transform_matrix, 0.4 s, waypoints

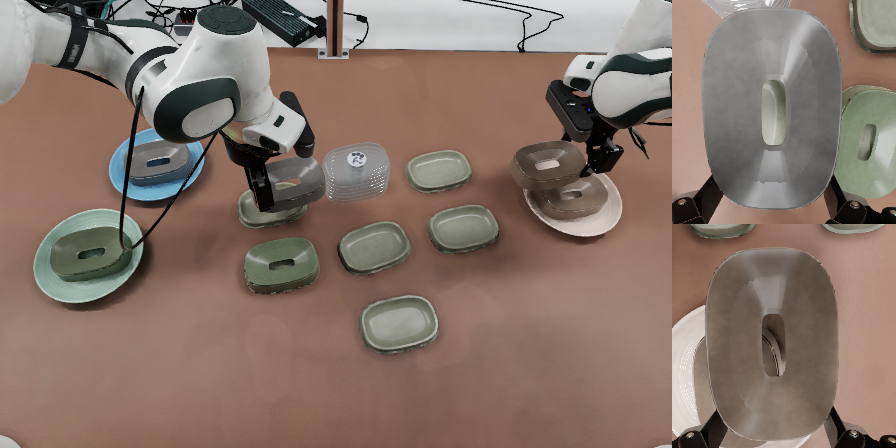R 586 -480 83, -2 -3 -100, 97 23 -2, 81. L 480 141 106, -1 2 -100, -94 -35 1, 83. Camera 0 0 802, 51 0 -86, 1 -100 1
right matrix: -0.227 0.974 -0.017 0.586 0.973 0.227 -0.033 -0.480 -0.029 -0.024 -0.999 0.083; gripper: 0.081
left matrix: 0.350 -0.937 -0.014 0.480 -0.937 -0.350 0.016 0.141 -0.020 0.008 -1.000 0.106; gripper: 0.083

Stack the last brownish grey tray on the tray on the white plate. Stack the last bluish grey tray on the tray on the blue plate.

right matrix: -0.226 0.974 -0.001 0.561 0.974 0.226 0.003 -0.541 0.003 -0.001 -1.000 0.078; gripper: 0.070
left matrix: 0.312 -0.950 0.000 0.500 -0.950 -0.312 -0.003 0.213 0.003 0.001 -1.000 0.108; gripper: 0.070
